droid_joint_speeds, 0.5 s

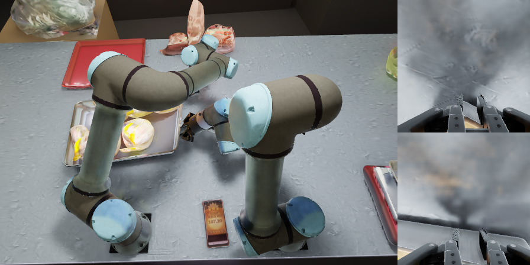R joints 105 -68 133 -178 -58 -68, 420 109 37, 18 60 -78, -98 7 -17, 31. L joints 56 -47 71 -92 -76 -157, 640 95 39, -18 40 -90, -86 -51 -5, 22. Camera -167 25 927, 55 0 -84, -2 -100 -1

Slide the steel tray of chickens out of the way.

[0.23, 0.09, -0.10, -0.14, -0.10, 0.27, 0.65, 0.08, -0.14, 0.25, -0.13, 0.05, 0.09, 0.74]
